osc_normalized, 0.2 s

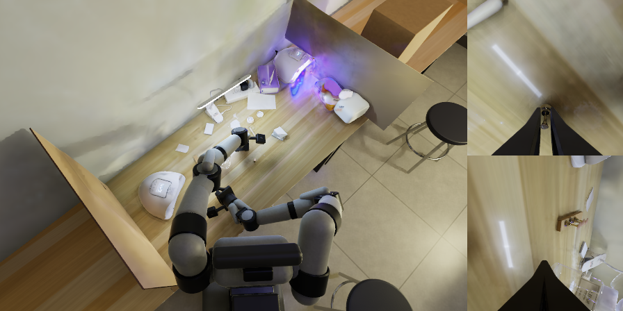R 322 103 48, 67 49 -55, 45 32 83, 0. L 538 -15 18, 5 -8 -99, -100 1 -5, 9. Camera -39 50 1174, 42 -2 -91, -4 -100 0

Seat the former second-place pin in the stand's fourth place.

[0.000, 0.000, 0.000, 0.000, 0.000, 0.000, 1.00, -0.004, -0.009, 0.144, -0.006, 0.000, 0.000, 0.91]
